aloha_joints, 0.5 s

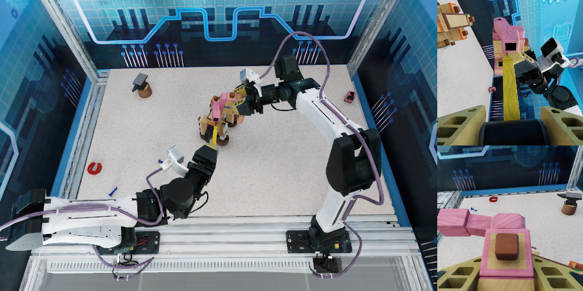R joints 16 103 87 -30 -65 -40, 369 -37 263, 1 95 -30, 100 -3 -7, 31. L joints -80 60 33 21 -54 -84, 193 29 272, 91 -42 -7, -2 -20 98, 46. Camera -165 -2 933, 49 1 -87, -1 -100 -2
[-1.388, 1.052, 0.579, 0.362, -0.942, -1.469, 0.50, 0.284, 1.798, 1.518, -0.526, -1.134, -0.704, 0.33]

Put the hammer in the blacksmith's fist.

[-1.388, 1.043, 0.587, 0.372, -0.958, -1.466, 0.35, 0.284, 1.798, 1.518, -0.526, -1.134, -0.704, 0.19]
